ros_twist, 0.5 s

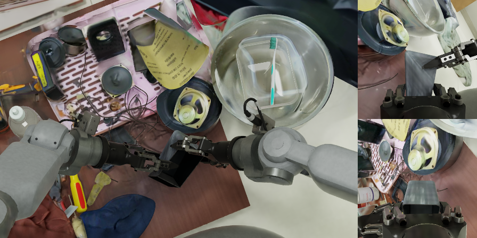R 397 -102 100, 39 53 -76, -48 -58 -65, 70. L 389 -61 89, -31 -76 -57, -61 -31 73, 54. Camera 146 8 1365, 25 -10 -96, -36 -93 0

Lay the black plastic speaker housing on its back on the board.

right_twist: {linear: {x: -0.005, y: 0.001, z: -0.003}, angular: {x: 0.00, y: 0.00, z: 0.00}}
right_gripper: {position: 0.050}
left_twist: {linear: {x: 0.000, y: 0.000, z: 0.000}, angular: {x: 0.00, y: 0.00, z: 0.00}}
left_gripper: {position: 0.080}
